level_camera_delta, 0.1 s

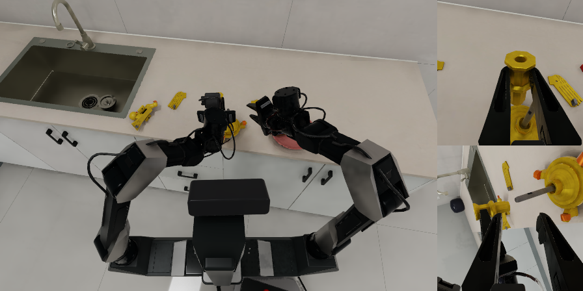R 91 626 491, -51 50 70, 30 87 -40, 32. L -14 622 531, 10 15 98, 99 -9 -8, 20. Camera 798, -2 87 50, 100 2 0

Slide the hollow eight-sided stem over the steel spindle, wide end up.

R500500500500500500499 L515489497509500503480
